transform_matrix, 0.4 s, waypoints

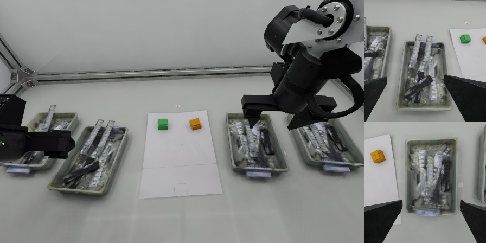R 303 -225 147, 17 -2 -99, -10 -99 0, 87. L 267 261 153, 59 -3 -81, -6 -100 0, 88. Camera 35 -21 456, 69 0 -73, -3 -100 -3
right matrix: 0.980 -0.103 0.171 0.303 -0.102 -0.995 -0.016 -0.225 0.172 -0.001 -0.985 0.147; gripper: 0.087
left matrix: 0.808 -0.058 0.587 0.267 -0.049 -0.998 -0.031 0.261 0.587 -0.004 -0.809 0.153; gripper: 0.088

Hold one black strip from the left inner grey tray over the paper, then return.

right matrix: 0.980 -0.105 0.172 0.303 -0.103 -0.994 -0.017 -0.224 0.173 -0.001 -0.985 0.148; gripper: 0.088
left matrix: 0.982 -0.069 0.177 0.285 -0.068 -0.998 -0.013 0.247 0.177 0.000 -0.984 0.132
